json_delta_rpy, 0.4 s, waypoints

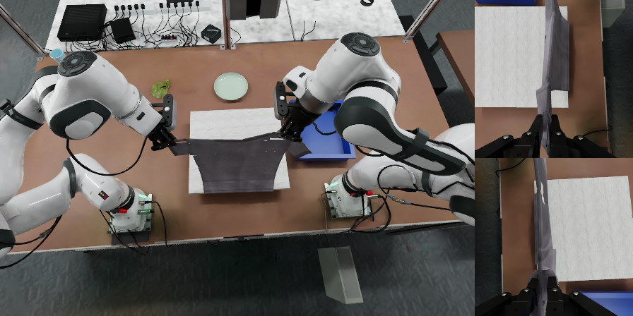R 62 -140 516, 2 25 -97, 100 -5 1, 12. L 66 214 505, -1 -26 -96, -100 1 1, 13. Camera -286 29 1193, 38 -2 -93, -7 -100 0

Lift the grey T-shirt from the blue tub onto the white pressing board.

{"right": {"position": {"x": 131.0, "y": 8.5, "z": -120.7}, "rotation": {"roll": -0.9, "pitch": 6.3, "yaw": 0.2}, "grip": 0.00}, "left": {"position": {"x": 130.6, "y": -9.1, "z": -119.0}, "rotation": {"roll": 0.8, "pitch": 4.1, "yaw": 1.8}, "grip": 0.00}}
